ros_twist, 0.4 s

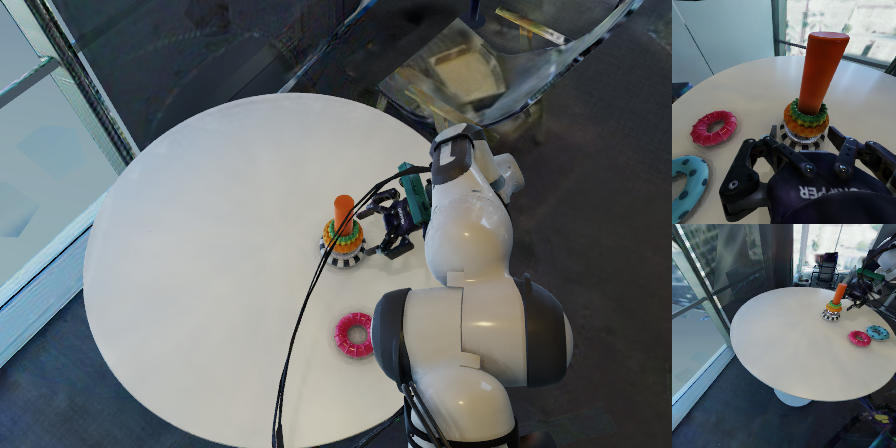R 655 -97 73, 9 86 -50, 99 -11 0, 88. Camera 164 99 1013, 49 -14 -86, -27 -96 0

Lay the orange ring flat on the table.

twist: {linear: {x: 0.002, y: 0.001, z: -0.001}, angular: {x: 0.00, y: 0.00, z: 0.00}}
gripper: {position: 0.088}
